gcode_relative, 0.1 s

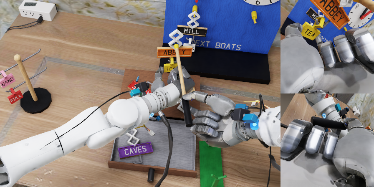R 505 -30 253, 29 96 4, 8 -7 99, 13, tips -39 -148 231, -39 -171 232, -15 -140 134, 6 -140 130, 26 -146 123. L 694 25 143, 96 27 -3, 27 -96 -1, 39, tips -44 147 226, -44 199 227, -16 156 126, 5 157 121, 24 162 112. Camera 36 -18 883, 59 12 -80, 20 -98 0

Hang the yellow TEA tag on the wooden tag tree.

T1 G91 G1 X0.0 Y0.0 Z0.0 A0.0 B0.0 C0.0 S0.0
T2 G91 G1 X-1.5 Y4.3 Z0.6 A0.0 B0.0 C0.0 S26.0
